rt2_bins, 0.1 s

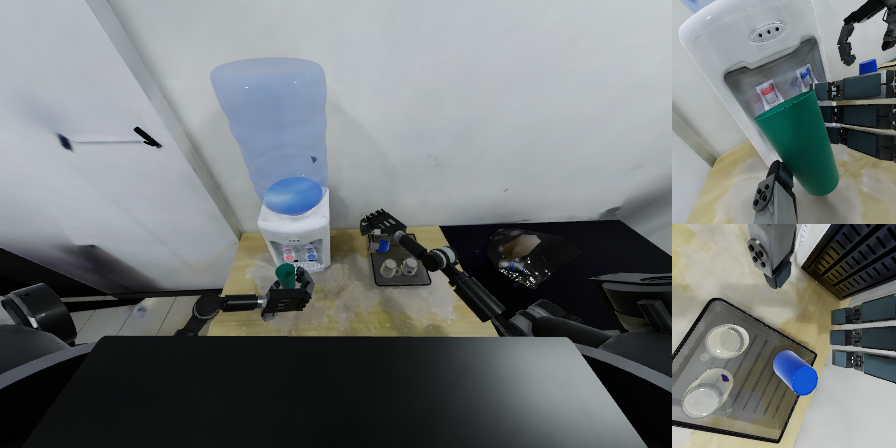R 557 -165 171, -16 2 -99, -97 16 17, 88, tips -109 -51 140, -141 -151 138, -115 -170 137, -90 -189 129. L 387 206 131, 92 34 -20, 37 -92 12, 46, tips -109 58 137, -124 131 132, -91 140 132, -61 150 124. Base. Camera 40 1 891, 66 0 -75, 0 -100 1

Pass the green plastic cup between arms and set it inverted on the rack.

0 102 151 134 162 140 125 60 128 128 128 128 128 128 128 128 128 128 128 128 128 128 128 128 128 128 154 128 128 128 128 128 128 128 128 128 128 128 128 128 128 128
